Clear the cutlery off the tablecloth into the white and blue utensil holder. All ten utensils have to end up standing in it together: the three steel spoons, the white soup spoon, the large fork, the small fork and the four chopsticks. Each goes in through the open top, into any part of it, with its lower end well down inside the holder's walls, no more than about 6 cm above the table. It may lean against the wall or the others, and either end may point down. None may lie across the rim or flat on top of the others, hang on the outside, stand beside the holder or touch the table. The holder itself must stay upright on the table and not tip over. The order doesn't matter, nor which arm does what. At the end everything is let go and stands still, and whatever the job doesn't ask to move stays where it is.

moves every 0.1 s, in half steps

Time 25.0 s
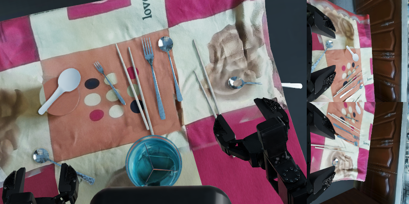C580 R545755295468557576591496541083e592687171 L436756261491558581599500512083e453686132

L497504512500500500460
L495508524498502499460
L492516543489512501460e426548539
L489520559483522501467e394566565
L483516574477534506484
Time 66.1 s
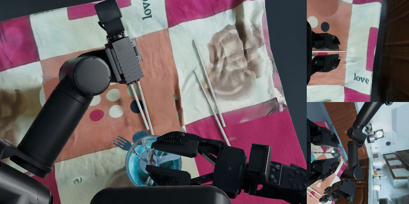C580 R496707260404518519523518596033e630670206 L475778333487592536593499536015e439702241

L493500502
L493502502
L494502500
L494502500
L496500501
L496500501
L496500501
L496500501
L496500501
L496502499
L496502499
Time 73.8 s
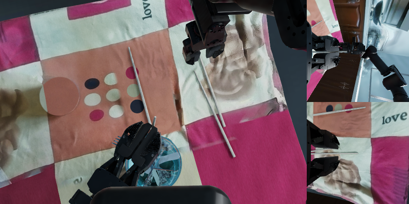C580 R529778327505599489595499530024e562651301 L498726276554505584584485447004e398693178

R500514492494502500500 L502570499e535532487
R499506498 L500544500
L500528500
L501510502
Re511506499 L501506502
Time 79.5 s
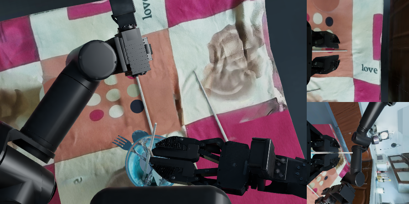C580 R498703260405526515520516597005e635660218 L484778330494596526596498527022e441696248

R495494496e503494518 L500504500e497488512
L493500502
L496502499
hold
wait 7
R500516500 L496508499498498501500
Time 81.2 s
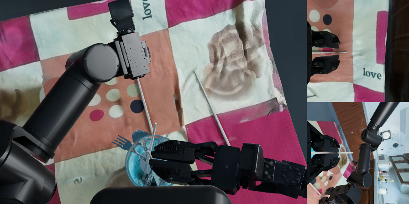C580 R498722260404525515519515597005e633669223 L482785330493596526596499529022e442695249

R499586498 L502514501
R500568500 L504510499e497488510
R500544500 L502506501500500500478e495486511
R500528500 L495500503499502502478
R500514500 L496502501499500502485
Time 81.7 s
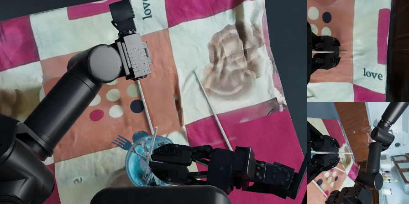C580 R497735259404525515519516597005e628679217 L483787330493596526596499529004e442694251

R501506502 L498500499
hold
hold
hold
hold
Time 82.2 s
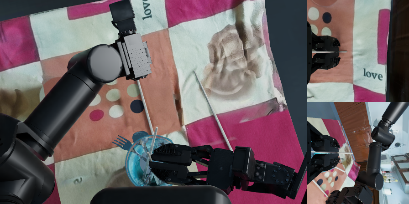C580 R497735259404525515519516597005e628679217 L483787330493596526596500529004e442694251

hold
hold
hold
hold
R501502498500498500514 L500488500
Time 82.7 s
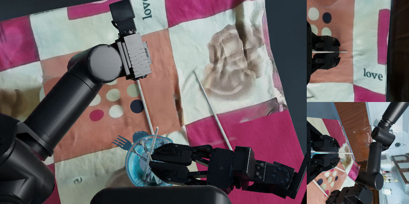C580 R498735260404525515519516597005e628679218 L482786330492596526596500529004e441694250

R501502498500498500513 L500474500
R508492500500500500511 L498438501502506499496
R516484503500500500505 L494410500504510499496
R538470507498500499500 L482392497514528502496
R555462512496502499500 L476388489520546504496
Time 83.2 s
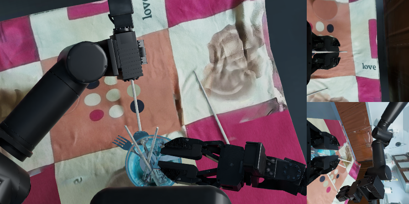C580 R504732262405527515520516597017e632671221 L480768328495595531599501514004e429691248

R563472520493506490500 L464396481522554502496
R565486527489510482500 L464402479523560498496
R558496531484514477506e515428485 L458408471524558497496
R556510535479518473507e507456448 L457406469524556495496
R550514544479518471505 L457408461524552490496
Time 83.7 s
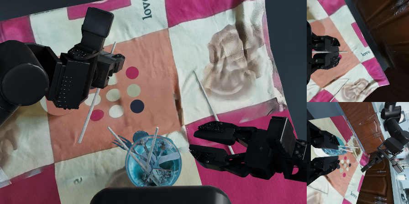C580 R520733271415548522537525589021e637653224 L472745319521586546592498462004e403680237

R544520550480518469500 L458408457523548486496
R536526554480518469500 L461412449521542483496
R529530556480516469500 L462414443520538481496
R523534557480514467500 L471416433519532476496
R522540561480516467500 L478420425520528475496
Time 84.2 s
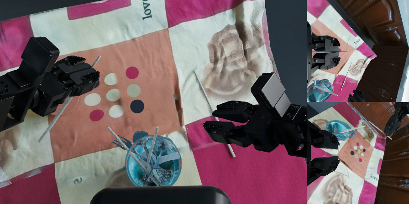C580 R530742284437575521560529575022e635651239 L465722304554570547571492430004e383666211

R518544559480516467500 L498426414521522471496
R516548559480516467500 L510432409520516468496
R510552557478516467500 L531446407518510466496e492438385
R506554558479516465500 L541456410521504464496
R502556557479516465500 L559466411521498462496
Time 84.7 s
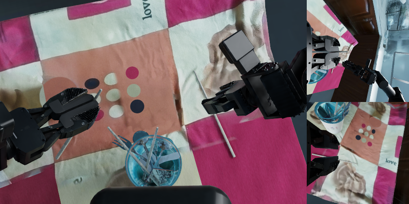C580 R533755298466594511578521559022e618645274 L471705284576538553561489421004e378652184

R501560552477516466500 L565476413521494462496
R498562551477516464500 L575482420522490461496
R496564549480516463500 L577486427524484461496
R495562540480514467500 L579488435523482465496
R496562534482514470500 L575492443520482468496
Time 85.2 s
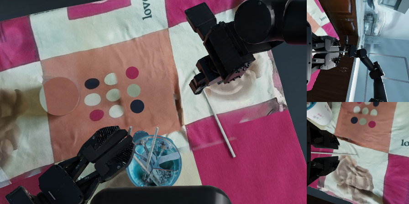C580 R530770308496600493590506544022e588646296 L489699268573500568568488428004e381662180

R499556525488510478500 L567492455515486477496
R501554517492506485500 L563494462508492486496
R505540506495504490500 L543490475504496493496e523546486
R504528501 L528494483e515526484
R505516497 L512492495
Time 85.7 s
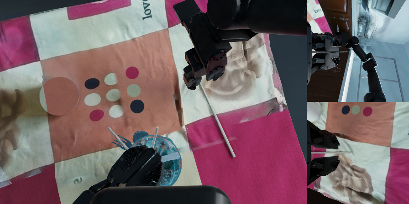C580 R530779312506599488592500540022e574653300 L500698261568490572571486431004e386676179

R504508495 L504492499
R504504495 L502494501
R504504495 L502494501
R504504495 L502494501
R504504495 L500494500
R504504495 L500494500
R504504495 L502494501
R502504494 L502496501
R501502496 L500494500
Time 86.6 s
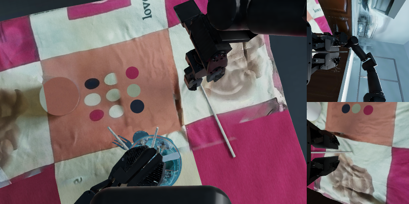C580 R530780312506599487592500540022e574654300 L500698261568490572571486431004e387677179

L500494500
L500496500
L500496500
L500496500
L500496500
L500496500
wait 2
R500508500 L502514501
R499516498 L501532502
R499524498 L503568505
R499528498 L503592505
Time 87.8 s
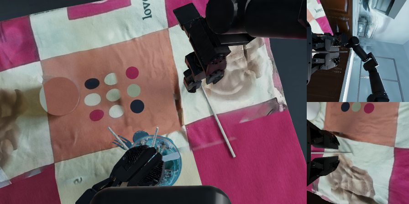C580 R530783311506599487592500540022e573656300 L500706262568489572571486431004e389682180

R501526498 L503604503
R500520500 L502600501
R499514502 L502582499
R499508502 L502568499e533538493
R499504502500500500478 L502544499e526526491
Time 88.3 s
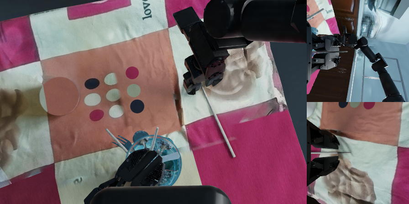C580 R530787311506599487592500540019e571658299 L501727262569489572571486431004e397693180

R499502502500500500478 L499528502
R499502502500500500485 L499512502
L499504502
hold
hold
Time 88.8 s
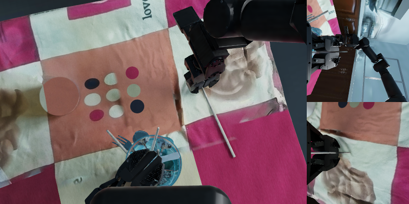C580 R530787311506599487592500540005e571658299 L500729262568489572571486431004e399695180

R500486500 L500502500500500500514
R500472500 L500502500500500500513
R496436499501498504497 L490498497500500500511
R495406496502496509497 L481494493501500498505
R489382488503488524497 L459488478
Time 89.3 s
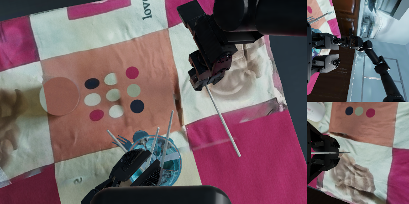C580 R531773310502599488591503542005e581650298 L497728261568488572571486431016e397692179

R484374477506482535497 L439484466
R481374465511480543497 L435480444
R475378457513480548497 L441476429
R473386449516482546497 L459480432498500501512
R470390445520484547497 L471486442498500501512
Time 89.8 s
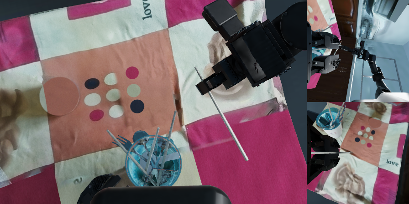C580 R527744301465594498576529558005e612640280 L484722247568488572571486431022e390680174

R463394439523486548497 L483490460498500499509
R463398435526486547497 L489498474
R458406430528486546497 L495500488
R456410429531488544497 L500502494
R451418425533488545497 L499502498
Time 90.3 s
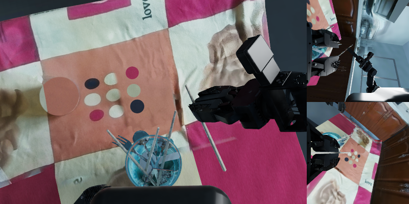C580 R518721287430570514554538575005e634650246 L482721242568489573571486431027e388677173

R448424427533490543497
R448436420532490541497
R448442422533488539497
R449452425529490536497
R451460432528492533497
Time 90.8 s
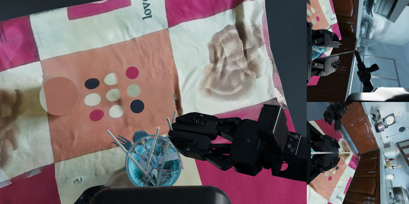C580 R506706271410536525534523591005e635658215 L482721242568489573571485431027e388677173

R456470437517494526497
R462478445508496517497
R473486465504498507497
R479486477e505500526
R488490490e504496522
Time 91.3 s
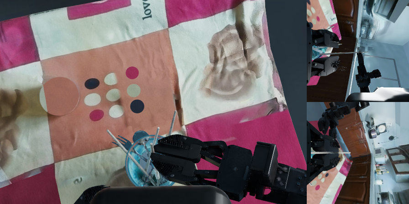C580 R498701261406525525530519593004e635660213 L482721242568489573571485431027e388677173

R495496494
hold
hold
hold
R499514502
R499532502
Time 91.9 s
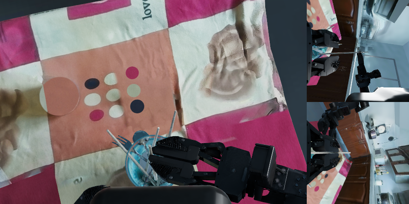C580 R498703261406524525530519594004e634661214 L482721242568489573571485431027e388677173

R502570501
R502594501
R502608501
R500604500
R499584502
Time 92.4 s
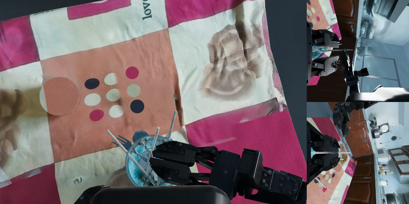C580 R498725261406524524529519594004e631673214 L482721242568489573571485431027e388677173

R501568502
R501544502
R501530502
R499512502
R499504502
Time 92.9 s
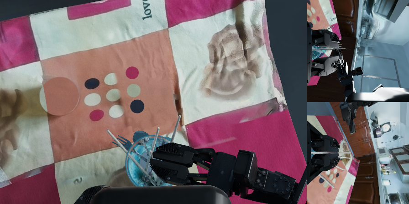C580 R498733261406525525530519594004e627679211 L482721242568489573571485431027e388677173

hold
hold
R501500502500500500514
R501500502500500500514
R512494503500500500511
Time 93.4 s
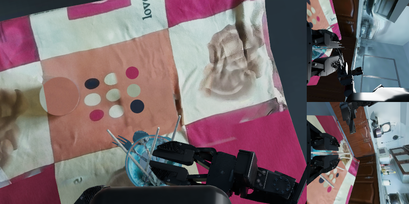C580 R498733261406524525530519594014e628677212 L482721242568489573571485431027e388677173

R522486504500500500505
R548466506499494504500
R571450506498490508500
R583448493499492504500
R588452478
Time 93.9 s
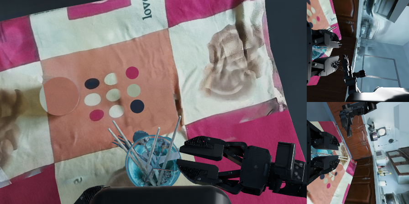C580 R513722260404520520524521595017e635659217 L482721242568489573571485431027e388677173

R570460466499504496540
R555468468502510492540
R534476475502508494534
R520482483501504496517
R509492492501502498507
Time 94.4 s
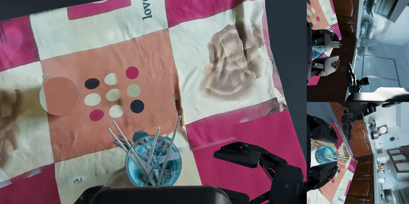C580 R524716254406524525529519594058e634643204 L482721242568489573571485431027e388677173

R502496499
hold
hold
hold
hold
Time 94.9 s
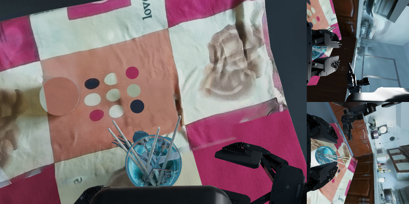C580 R524715254406524525530519594060e634642203 L482721242568489573571485431027e388677173

hold
hold
hold
hold
hold
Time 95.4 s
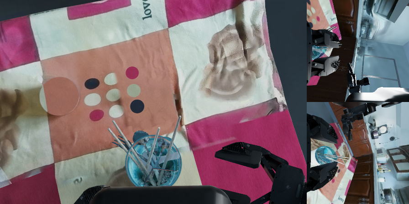C580 R524715254406524525530519594060e634642203 L482721242568489573571485431027e388677173

hold
hold
hold
hold
hold
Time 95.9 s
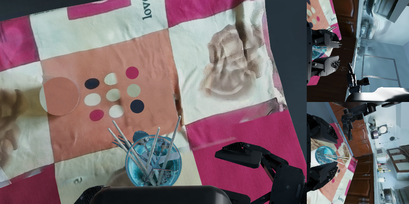C580 R524715254406524525530519594060e634642203 L482721242568489573571485431027e388677173

done
